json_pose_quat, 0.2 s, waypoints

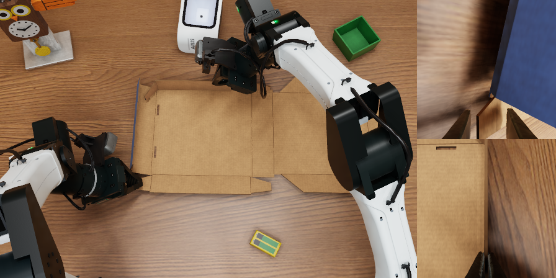R 458 48 45, 1 59 -81, 100 -4 -2, 3. L 245 222 24, 11 -57 -82, 16 -80 58, 25. Camera 35 39 905, 32 3 -95, -1 -100 -4
{"right": {"position": [0.458, 0.048, 0.045], "rotation": [0.223, -0.687, -0.656, -0.217], "gripper": 0.003}, "left": {"position": [0.245, 0.222, 0.024], "rotation": [0.302, 0.948, 0.094, 0.028], "gripper": 0.025}}

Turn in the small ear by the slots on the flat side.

{"right": {"position": [0.456, 0.046, 0.040], "rotation": [0.223, -0.696, -0.650, -0.210], "gripper": 0.000}, "left": {"position": [0.248, 0.212, 0.045], "rotation": [0.302, 0.947, 0.107, 0.031], "gripper": 0.024}}
